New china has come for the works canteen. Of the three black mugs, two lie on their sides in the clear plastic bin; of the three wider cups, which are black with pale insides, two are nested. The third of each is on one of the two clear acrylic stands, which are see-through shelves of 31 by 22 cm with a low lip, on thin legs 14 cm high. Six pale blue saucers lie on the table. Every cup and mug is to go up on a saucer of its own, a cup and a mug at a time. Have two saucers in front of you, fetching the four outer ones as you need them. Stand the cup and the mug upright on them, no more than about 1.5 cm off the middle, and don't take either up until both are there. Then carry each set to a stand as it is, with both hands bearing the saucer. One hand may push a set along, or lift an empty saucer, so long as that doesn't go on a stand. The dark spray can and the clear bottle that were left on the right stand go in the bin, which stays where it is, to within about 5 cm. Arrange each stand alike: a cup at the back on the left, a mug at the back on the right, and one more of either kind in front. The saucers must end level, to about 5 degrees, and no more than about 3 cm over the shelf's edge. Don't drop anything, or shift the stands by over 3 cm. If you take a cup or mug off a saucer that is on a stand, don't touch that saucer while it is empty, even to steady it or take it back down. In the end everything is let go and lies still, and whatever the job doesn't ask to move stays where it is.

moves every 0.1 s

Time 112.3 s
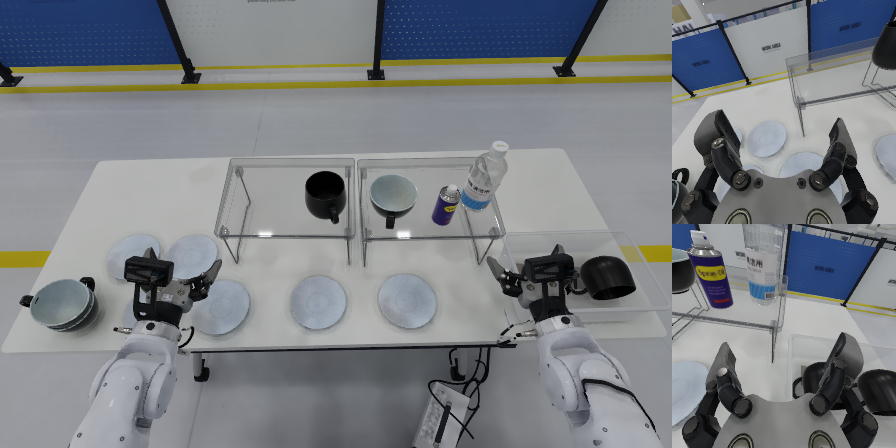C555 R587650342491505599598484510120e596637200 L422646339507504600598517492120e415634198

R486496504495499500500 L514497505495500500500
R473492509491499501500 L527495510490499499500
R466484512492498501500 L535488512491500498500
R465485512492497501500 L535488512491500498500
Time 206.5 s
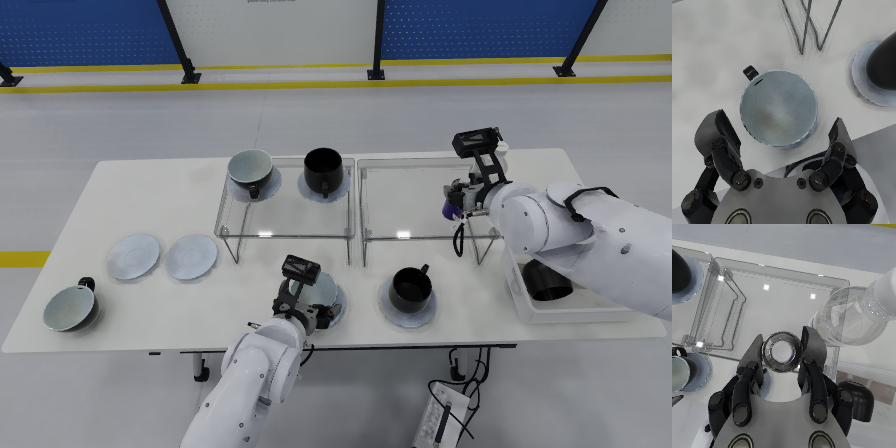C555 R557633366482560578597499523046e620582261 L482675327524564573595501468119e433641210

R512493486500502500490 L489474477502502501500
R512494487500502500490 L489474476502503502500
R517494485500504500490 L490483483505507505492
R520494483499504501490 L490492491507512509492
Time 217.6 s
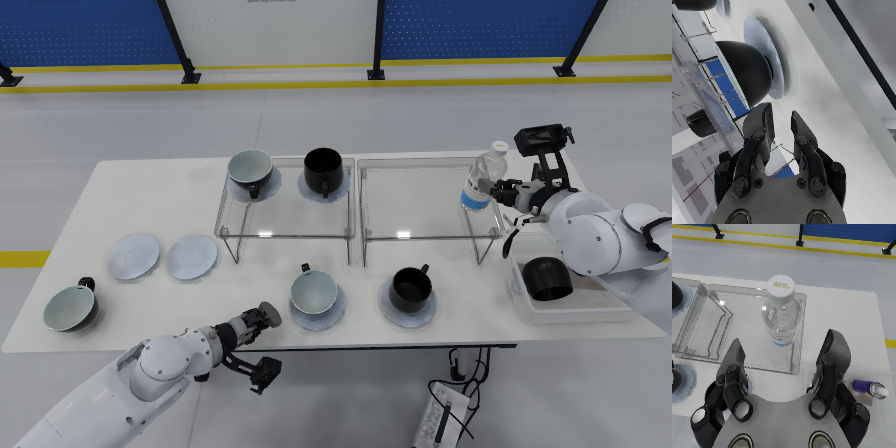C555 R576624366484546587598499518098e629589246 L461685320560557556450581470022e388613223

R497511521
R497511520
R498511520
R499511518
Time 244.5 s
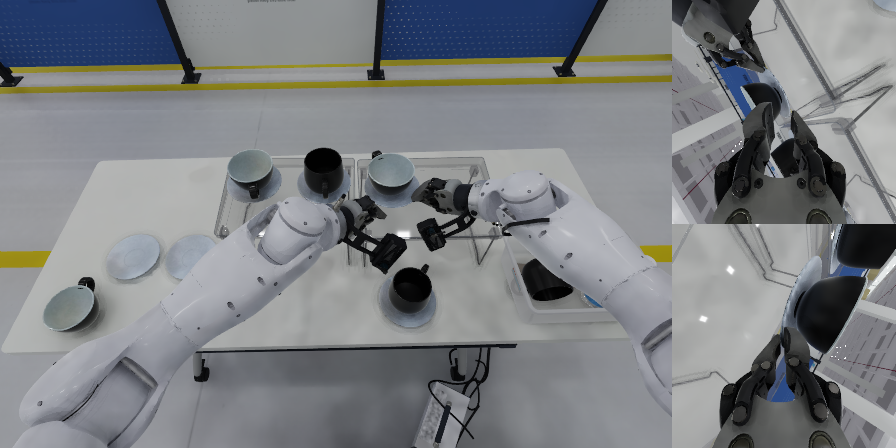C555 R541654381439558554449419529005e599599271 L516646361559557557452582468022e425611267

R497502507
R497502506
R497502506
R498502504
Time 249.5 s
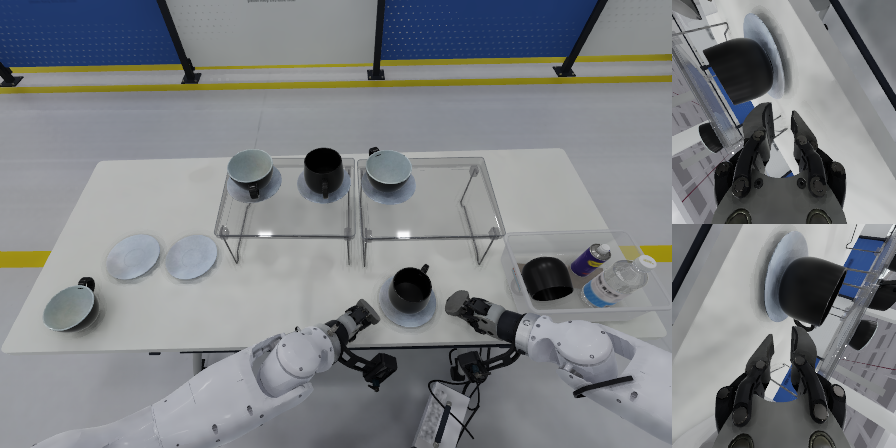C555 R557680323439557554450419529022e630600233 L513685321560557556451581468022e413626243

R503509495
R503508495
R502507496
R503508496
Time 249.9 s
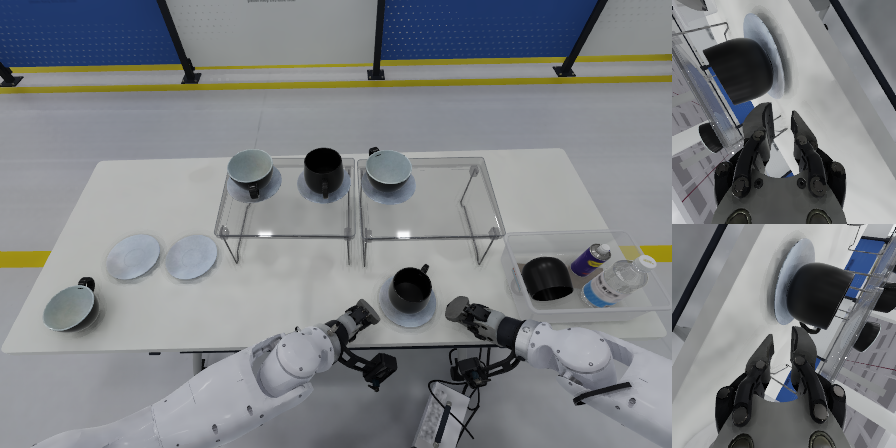C555 R557683321439557554450419529022e630600233 L513685321560557556451581468022e413626243

R503507496
R503505498
R502502500
hold
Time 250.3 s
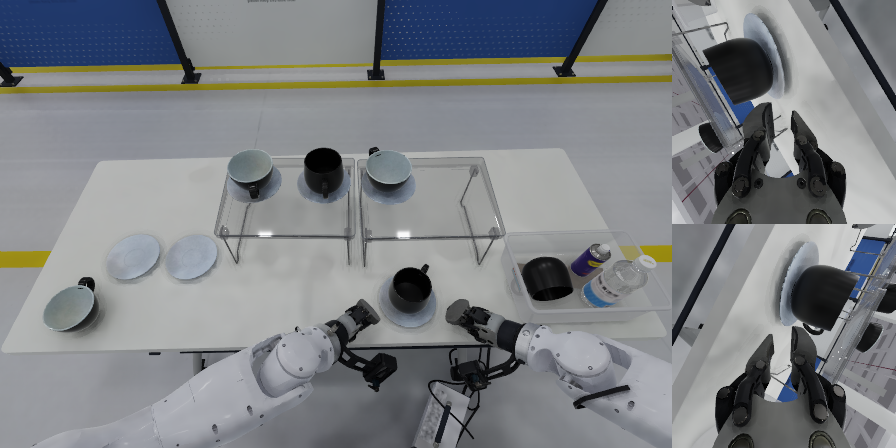C555 R557684320439558554449419529022e630600233 L513685321560557556451581468022e413626243

hold
R497509503500501499500 L506509502500501500500
R492516506500502499500 L511517504
R494514503 L509514502
R495509504 L509508503
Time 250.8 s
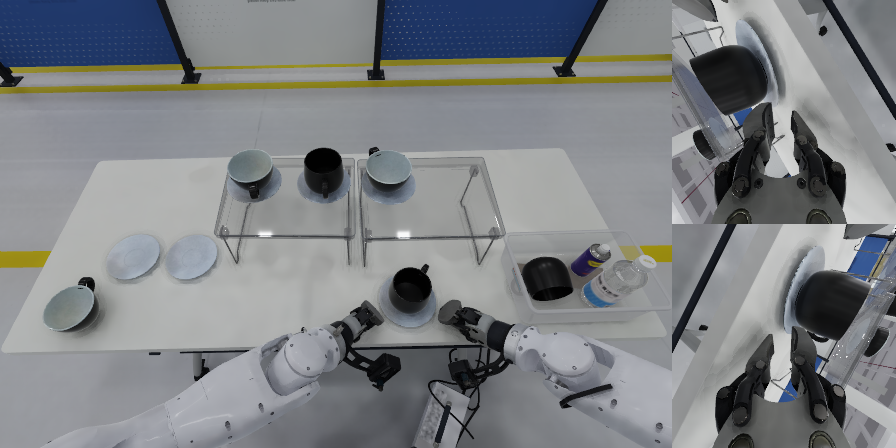C555 R554688322440558555450419530022e628604235 L516689322560557556451581469022e417627245

R493507506 L512505505500501500500
R490505506 L514505505
R496503504 L508503503
R497501504 L507501502
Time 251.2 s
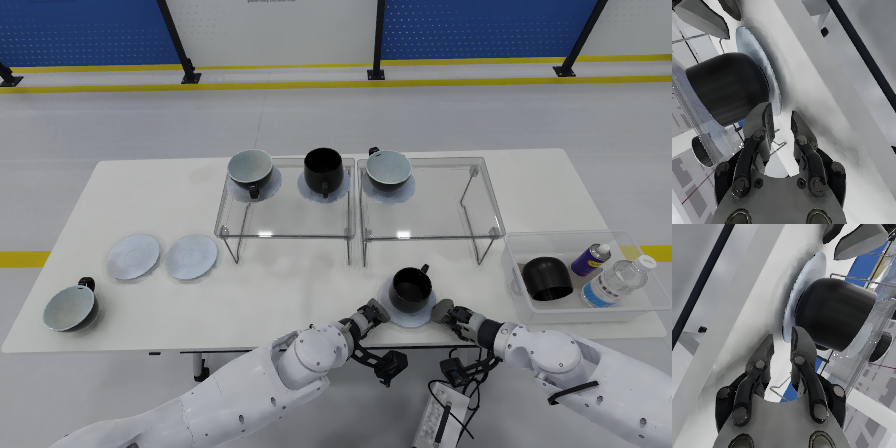C555 R551690323440558555450419530022e626607236 L520691324560557556451581469022e421628246

R496501505 L507501503
R495501505 L508500503
R497501504 L507500502
R498503503501501498478 L506502502500501500478
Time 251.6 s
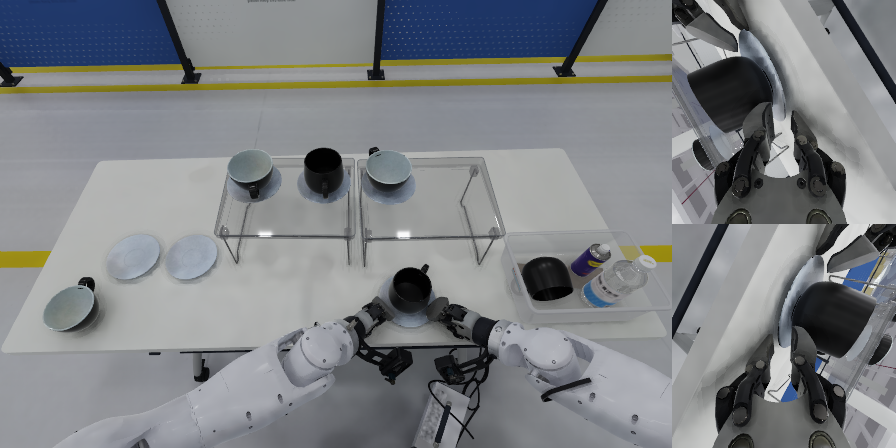C555 R549690324440558556450419530017e624608237 L522691325560557556451582469016e423629247

R498505503501500498478 L505505502500501500478
R498504502500500500490 L504505501500500500490
R498503500 L503503499
R497502498 L503502497
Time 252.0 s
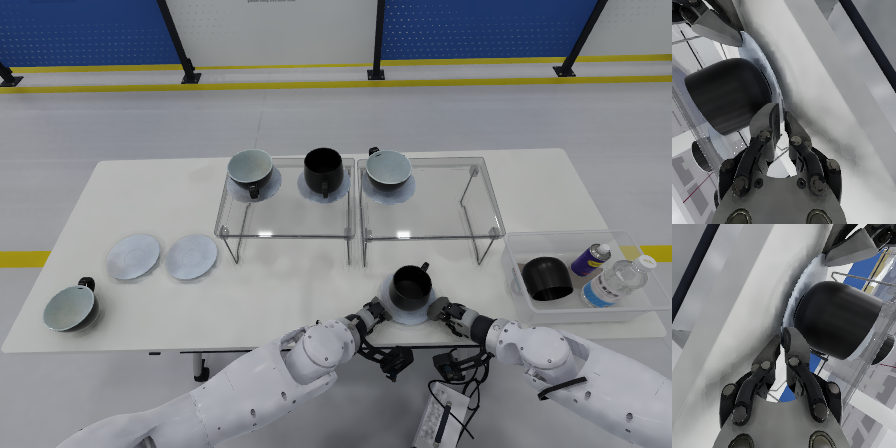C555 R549691326441558557449419529006e624608238 L523692326560557556451582470005e424629248

R497502497 L503502497
R497502497 L502502497
R497502497 L502502497
R497502497 L503502497
R497502497 L502502497
R497502497 L502502497
R497502497 L502502497
R497502497 L502502497
R497502497 L502502497
R497502497 L502502497
R497502497 L502502497
R497502497 L502502497
R497502497 L502502497
R497494497 L503494497
R498486497 L503486497
R502474497 L507474496
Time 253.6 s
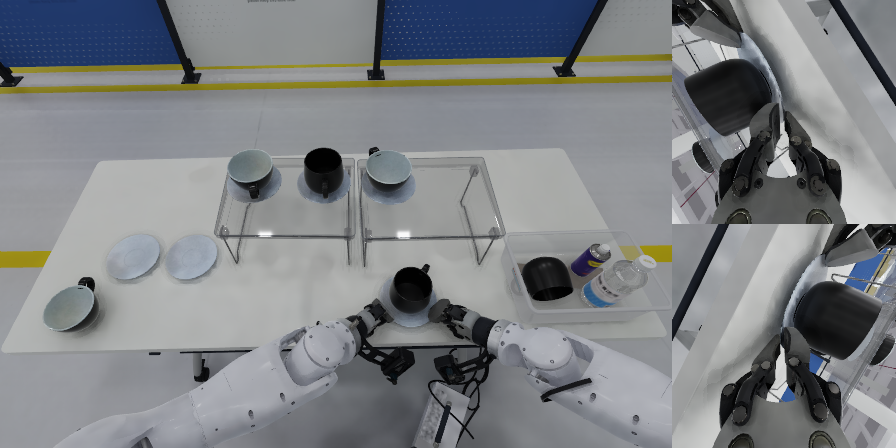C555 R549689324442559555449420531006e626606237 L523690324560559555450581468005e423628248

R506464499 L512464498
R513460497 L518461496
R517461494 L523461493
R519462492 L525462492
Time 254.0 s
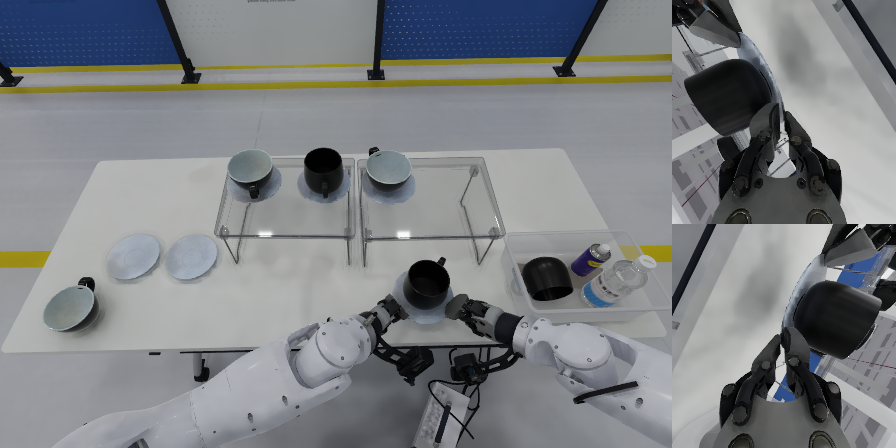C555 R556676321441559555449420531006e632597232 L530677321560559555450581468005e424628249

R520462493 L525462492
R520462495 L525461494
R520462496501499500496 L525461495
R520462505 L525462503
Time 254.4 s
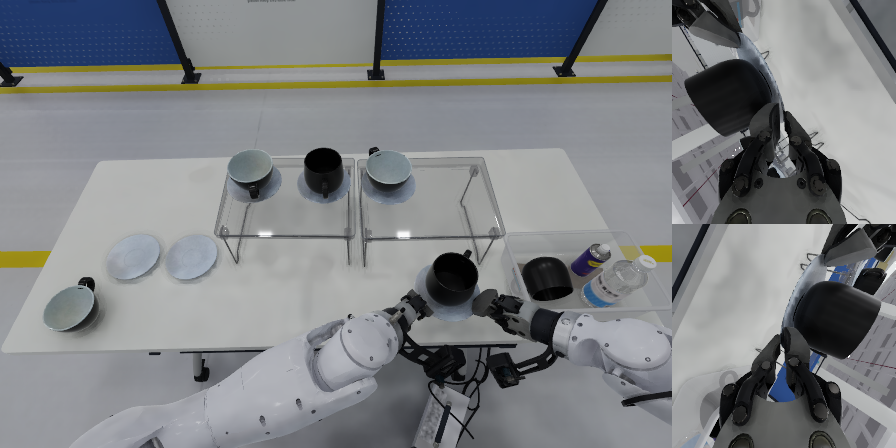C555 R565663318441560555449420532006e637586225 L539663319560559555450580468005e430629251

R520463512 L525463511
R516469521503499500496 L521468520502499499496
R512475525 L517475524
R507482531 L512482530e511480525
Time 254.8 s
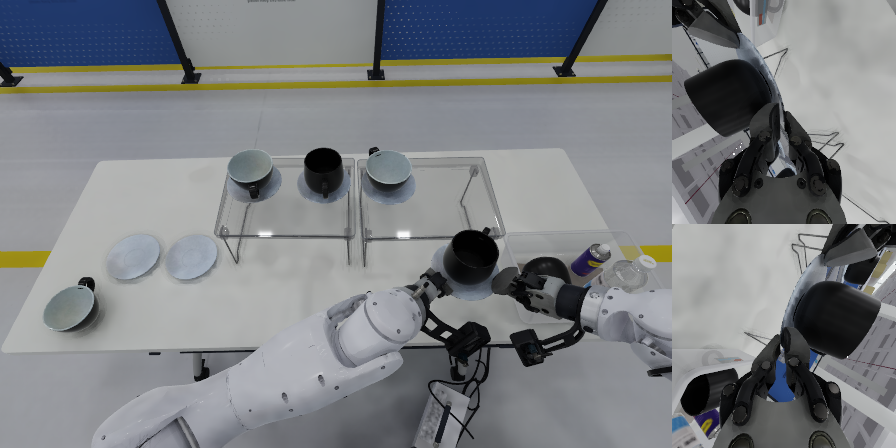C555 R572653326441559555448420531006e637583225 L546654326559558556450581468005e438626257

R505486535 L509485535e509476528
R504486538 L508485537
R502490525 L507489524
R502491525 L506490525
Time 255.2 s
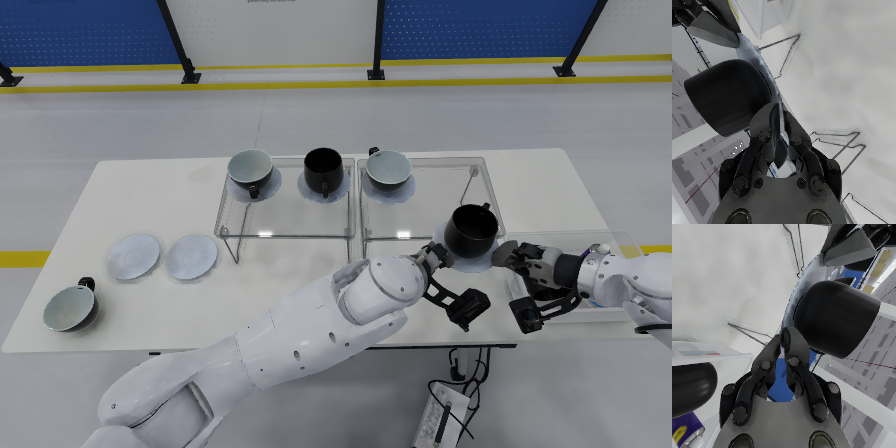C555 R574650338441559555448420530005e635588232 L547651338559558556450581468005e442618265

R503492532 L507491531
R503489538501499501496e486519525 L507488537
R502491526e490514517 L506490525
R501495522 L505493522
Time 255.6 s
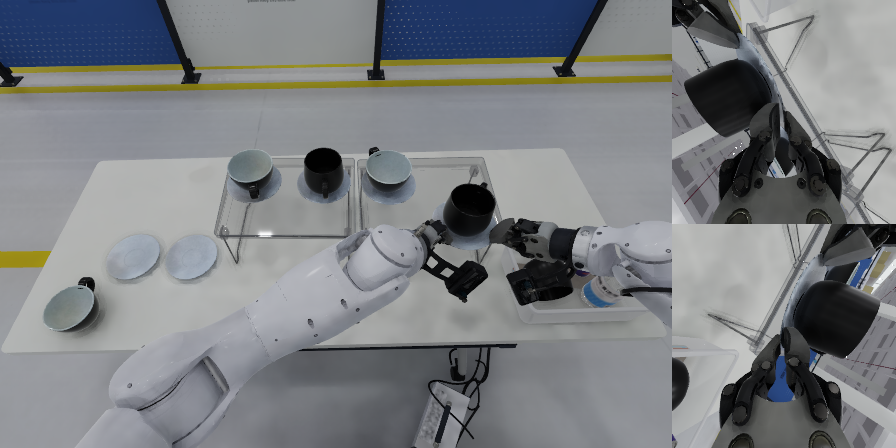C555 R575648349441559555448420530005e631593239 L548650349559558556450581468005e446613270

R501499525 L506498525e513482511
R500501526 L505500526
R499504522 L504502521
R498503513 L503501512
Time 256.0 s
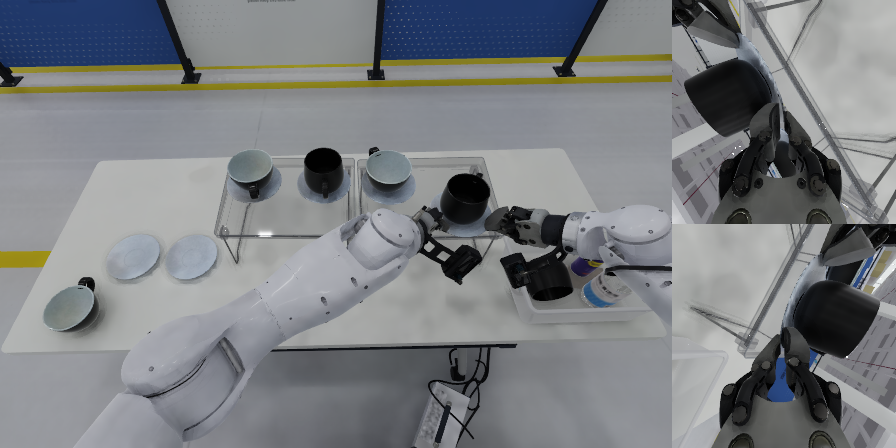C555 R576651358441559555448420530005e626597246 L549652358559558556451581468005e451608273

R499503510 L503501509
R499504510 L504502509
R499504509 L504502508
R499503506 L504502505
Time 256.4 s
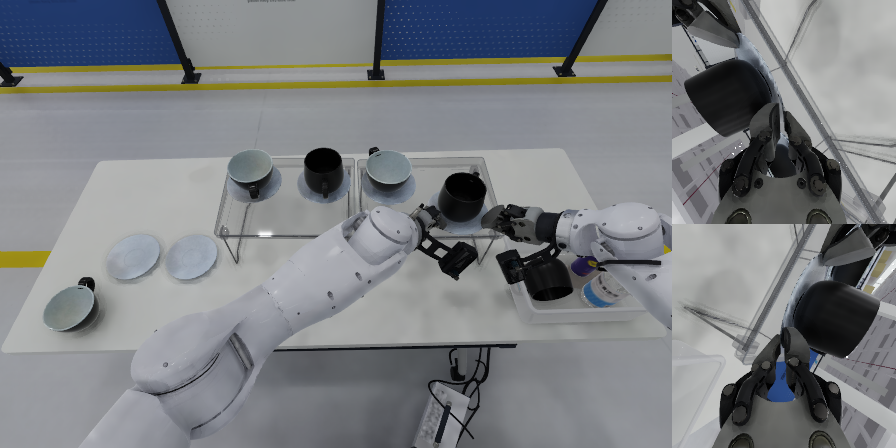C555 R576654362440559555449420530005e623599250 L549655362559558556450581468005e454606273

R499503503 L504502503
R498504502 L504502502
R498503502 L503501501
R497502500 L502500499
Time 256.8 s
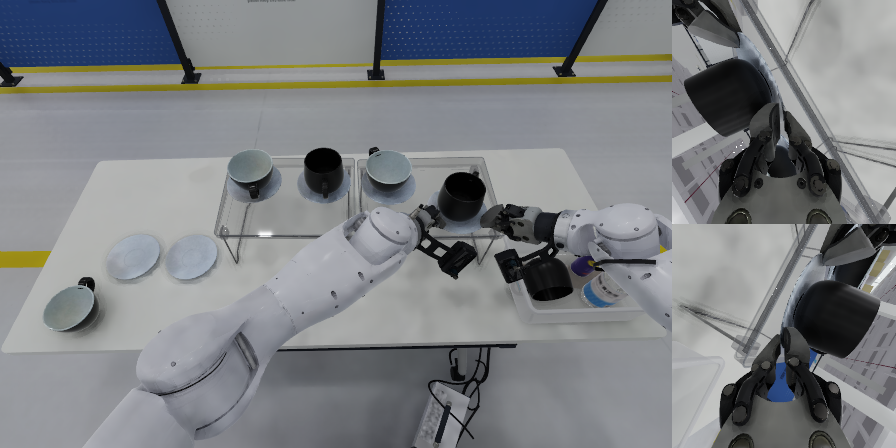C555 R576655363440558555449419530005e622599251 L549656363559557557451581469005e456606273

R497501499 L503499498
R498501499 L501497497500500500518
R498501499 L499495496500500500518
R498501499 L499495497500500499513
